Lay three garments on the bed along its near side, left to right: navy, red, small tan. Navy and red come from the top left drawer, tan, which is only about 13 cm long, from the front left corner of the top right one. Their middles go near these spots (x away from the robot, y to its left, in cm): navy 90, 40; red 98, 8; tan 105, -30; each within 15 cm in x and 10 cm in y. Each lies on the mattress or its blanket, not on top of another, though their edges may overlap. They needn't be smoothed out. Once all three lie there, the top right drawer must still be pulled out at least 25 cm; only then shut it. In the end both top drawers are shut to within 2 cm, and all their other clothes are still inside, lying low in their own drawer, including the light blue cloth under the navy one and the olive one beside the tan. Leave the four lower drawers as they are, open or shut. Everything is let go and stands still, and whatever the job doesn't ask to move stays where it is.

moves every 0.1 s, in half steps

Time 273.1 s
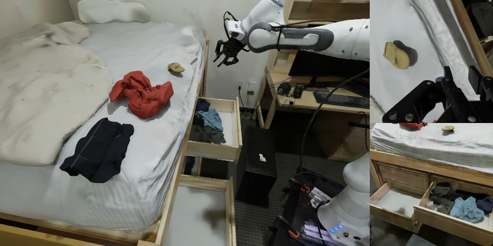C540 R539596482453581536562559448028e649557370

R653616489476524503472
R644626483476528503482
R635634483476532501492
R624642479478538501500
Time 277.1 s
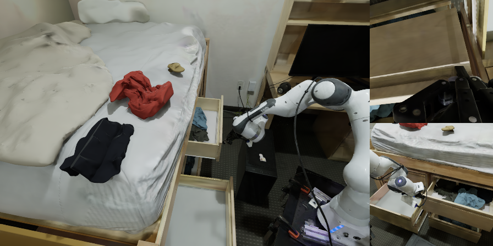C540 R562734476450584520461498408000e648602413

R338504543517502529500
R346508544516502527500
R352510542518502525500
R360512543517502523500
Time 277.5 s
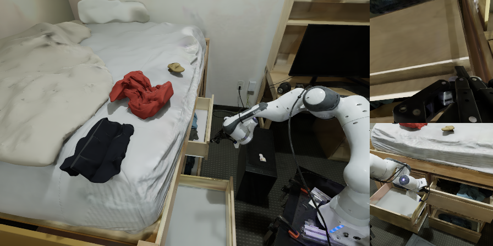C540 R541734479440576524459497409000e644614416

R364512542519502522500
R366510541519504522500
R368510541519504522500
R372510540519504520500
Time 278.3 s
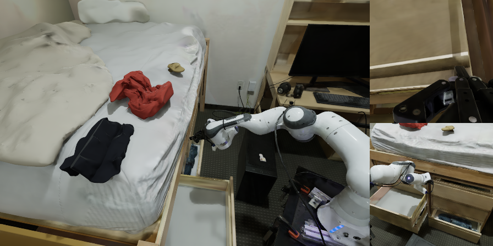C540 R508733484427560532457496410000e629639412

R444516533514504507500
R459516527513504503500
R466514524511502504500
R469512519511500502500
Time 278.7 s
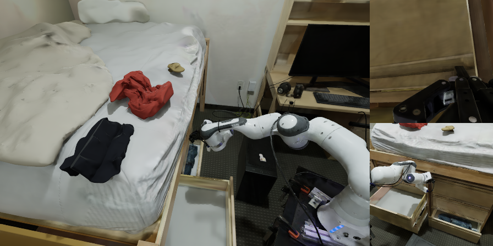C540 R500733487426556537454497411000e622647407

R472512514509500502500
R480514512508498500500
R488512509508498498500
R493512506508498498500
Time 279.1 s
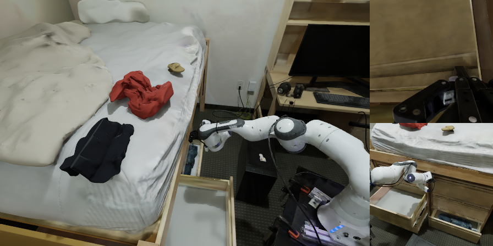C540 R498734488426555538453497412000e619649405

R495510503506496499500
R494510501506496499500
R494510501505496497500
R496510499505496497500
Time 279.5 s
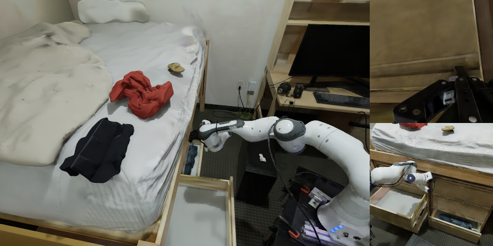C540 R498734489426555538453498412000e618650404

R496508499
R498506498
hold
hold
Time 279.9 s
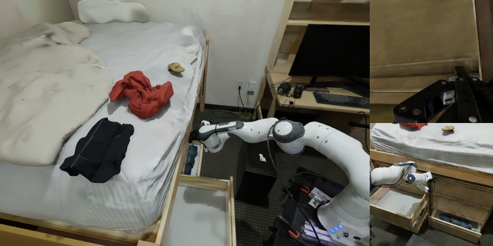C540 R497735489426555538454500411000e618652403

hold
hold
R519486492500500500540
R535474484500500500540
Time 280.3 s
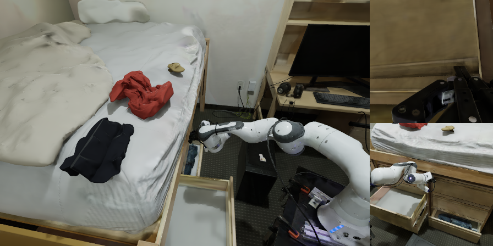C540 R497735489426555538454500411008e619651404

R563452468498500498540
R584428455497500497540
R604398441491498486540
R617378426487498476540
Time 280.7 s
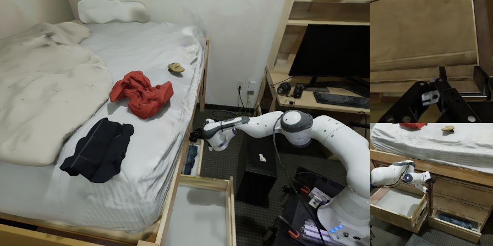C540 R505728486427556539453500412046e627640410

R627370417480498465540
R641370414480498455537
R637394423482498457528
R627406442485502460519
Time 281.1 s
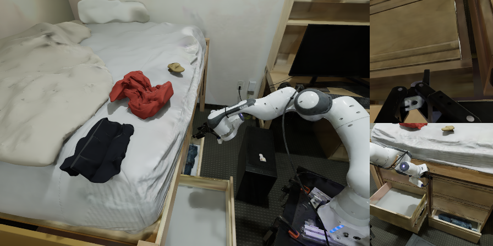C540 R515715479434568532456499410079e630612411

R599432458488504474509
R574464462490506482500
R552490464492506490500
R540510467492504491500
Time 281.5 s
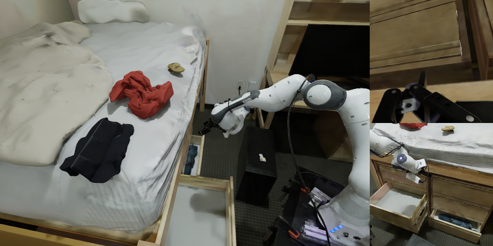C540 R524705477441575531455501410088e629594403

R531512471492504493500
R523508475495504495500
R516498478
R509492484
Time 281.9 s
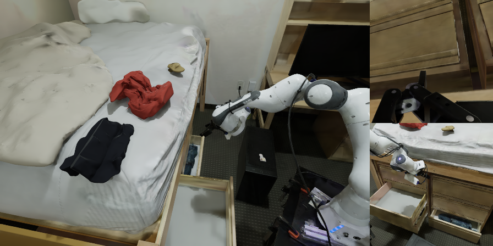C540 R527707475443576530454500411088e629593402

R504492491
R503496497
hold
R498504502
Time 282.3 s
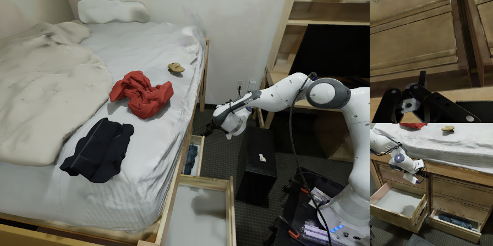C540 R528705473443577529454500411088e629590401

R499504504
R497504505
R497502503
R497502503
R497502503
R497502503
R497502503
R497502503
R497502503
R497502503
R497502503
R495500505
R495500505
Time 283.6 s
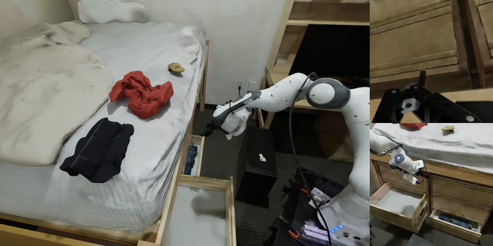C540 R528706473444577529454500411088e629591401

R495500503
R497500503
hold
hold
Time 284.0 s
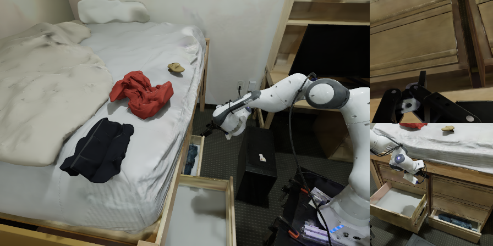C540 R527706473443577530453500412088e629591401

done
